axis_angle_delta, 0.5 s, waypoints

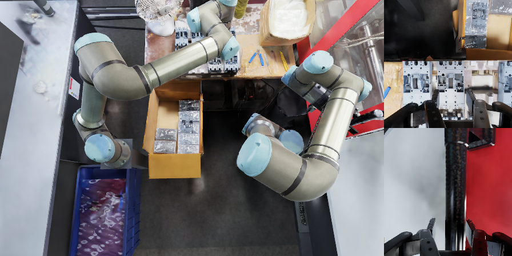R 32 -598 379, -70 -72 -1, 72 -70 0, 48. L 485 -124 216, 0 0 -100, 0 100 0, 45. Camera -143 21 1109, 24 -1 -97, -3 -100 0

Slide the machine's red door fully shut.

right position: -0.4 0.0 0.0; rotation: 0.02 0.03 -1.00 0.8; gripper: 4.7
left position: 0.0 0.0 0.0; gripper: 4.5
